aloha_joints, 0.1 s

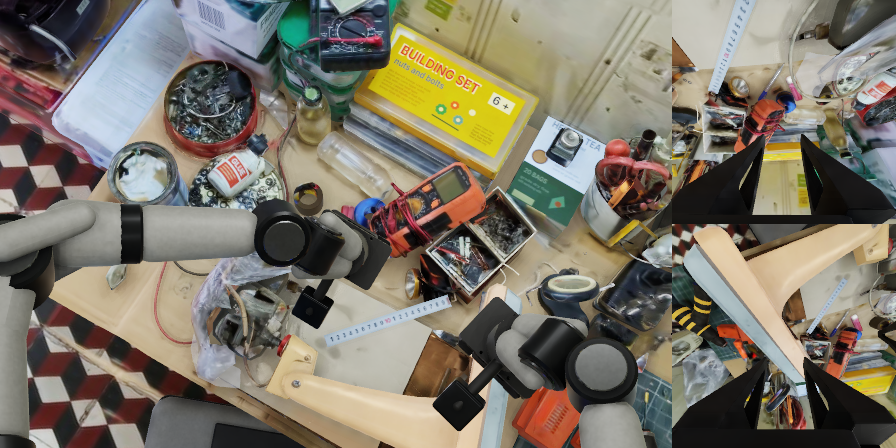R joints -65 109 -60 -129 -12 -43 -68, 265 -312 282, 0 1 -100, 57 82 1, 45. L joints -76 14 -80 -98 -50 -27 -64, 405 -119 179, 37 -8 -93, 36 93 6, 43. Camera 102 -136 1309, 28 4 -96, 17 -99 1
[-1.318, 0.252, -1.391, -1.703, -0.873, -0.469, -1.110, 0.48, -1.135, 1.910, -1.050, -2.250, -0.202, -0.756, -1.179, 0.50]

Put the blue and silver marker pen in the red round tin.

[-1.217, 0.101, -1.426, -1.545, -0.964, -0.467, -1.074, 0.48, -1.133, 1.911, -1.050, -2.247, -0.203, -0.757, -1.182, 0.50]
